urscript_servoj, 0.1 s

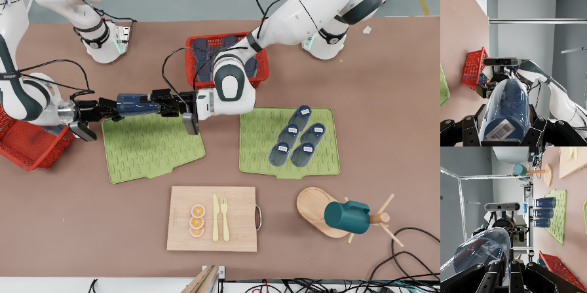R joints 6 16 -10 -135 89 84 -61, 459 -266 262, -2 100 3, -1 3 -100, 8. L joints -23 44 -35 -89 -114 142 60, 462 -205 295, 3 -100 -1, 0 -1 100, 68. Camera 891 64 1040, -35 -3 -93, 0 100 -3
servoj([0.1062, 0.2764, -0.1677, -2.3624, 1.5546, 1.4685, -1.0686]) # right
rq_move(232) # right
servoj([-0.3987, 0.7662, -0.6189, -1.5546, -1.9905, 2.4755, 1.0438]) # left
rq_move(63) # left

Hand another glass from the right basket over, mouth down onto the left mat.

servoj([0.0987, 0.2793, -0.1742, -2.3584, 1.5435, 1.4595, -1.0689]) # right
rq_move(151) # right
servoj([-0.3835, 0.7509, -0.6227, -1.5829, -1.9923, 2.4653, 1.0469]) # left
rq_move(178) # left
